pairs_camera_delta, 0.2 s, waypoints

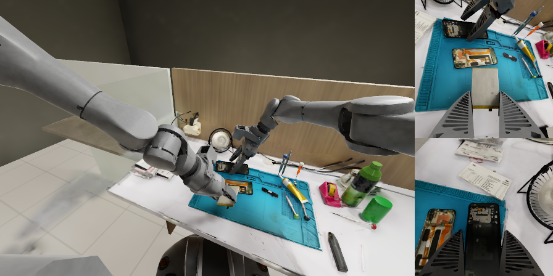R 119 135 818, -45 73 51, 13 -52 85, 86. L 63 211 587, 46 58 68, 86 -9 -50, 59. Base. Camera 569, 1 -86 -52

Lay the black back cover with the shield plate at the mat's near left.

R: position x=+1 y=+1 z=+0 rotation rx=-0.4 ry=+0.0 rz=-0.1 grip=-17 | L: position x=+0 y=+0 z=+0 rotation rx=-0.2 ry=-0.1 rz=+0.0 grip=-6 | base forward=+0 left=+0 turn_left=+0.0
